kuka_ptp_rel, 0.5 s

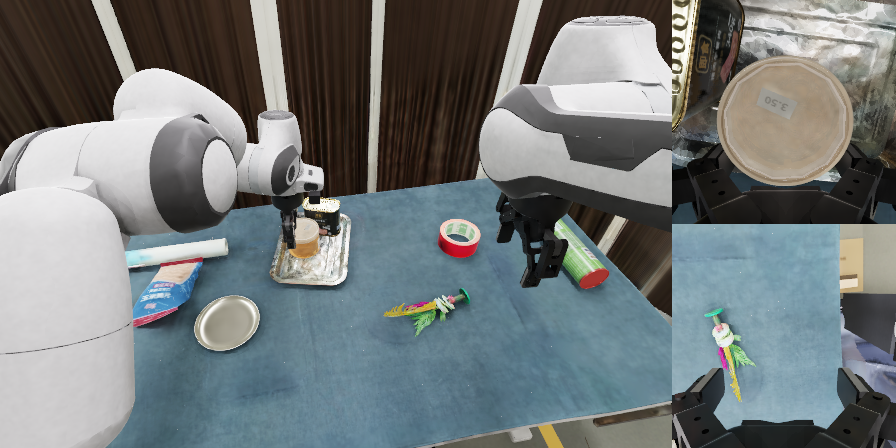R joints 0 -40 -1 -153 -1 113 44, 330 -256 298, -2 -1 -100, -100 -2 2, 85. L joints -4 40 -9 -95 8 135 29, 669 116 54, 0 1 -100, -100 1 0, 74. Camera -53 23 740, 74 -2 -67, -5 -100 -3

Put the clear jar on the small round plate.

L: PTP_REL {A1 2.21, A2 -11.92, A3 -1.21, A4 -6.56, A5 -1.88, A6 -5.27, A7 1.91}
L: GRIP(34.1)
